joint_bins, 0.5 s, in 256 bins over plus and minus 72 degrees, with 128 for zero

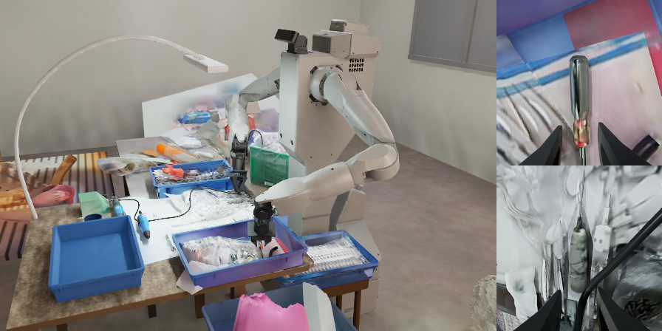R joints -45 -53 89 121 -127 -6 -48, 362 -40 59, 19 41 -89, -5 -90 -43, 28. L joints 7 67 -32 -93 -6 -11 71, 419 406 25, -12 -37 -92, -94 33 -1, 29. Camera 956 1765 876, -32 -88 -34, -94 34 0

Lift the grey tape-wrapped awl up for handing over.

128 128 128 128 128 128 128 80 128 133 131 121 133 132 131 86
